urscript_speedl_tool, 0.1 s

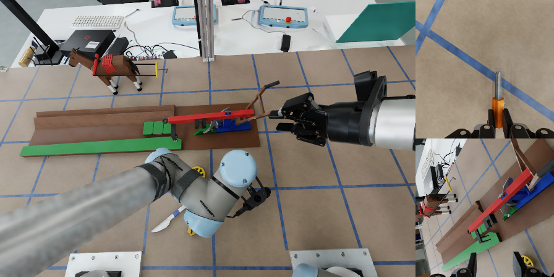R 153 375 212, -63 65 42, 56 76 -34, 43. L 88 660 124, 13 99 9, -81 16 -56, 13. Camera 696, -4 91 41, 100 5 0

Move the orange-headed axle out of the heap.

speedl(in_tool([0.000, 0.000, 0.000, 0.00, 0.00, 0.00]), a=5) # right
rq_move(130) # right
speedl(in_tool([0.000, 0.002, 0.012, 0.00, 0.00, 0.00]), a=5) # left
rq_move(255) # left
